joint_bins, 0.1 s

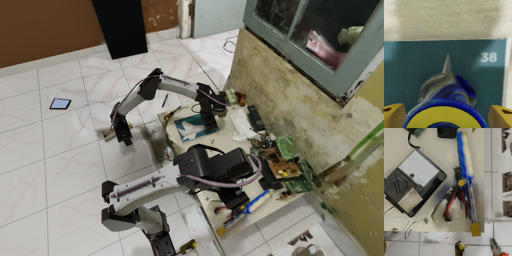R joints -12 76 98 -83 -6 -11, 276 -349 316, 50 1 -86, 2 -100 1, 94. L joints -29 138 119 -62 -4 -20, 453 79 39, 19 -1 -98, -14 -99 -1, 60. Camera 55 -517 938, 26 54 -80, 90 -44 0

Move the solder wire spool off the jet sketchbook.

128 128 128 128 128 128 255 128 128 128 128 128 128 138
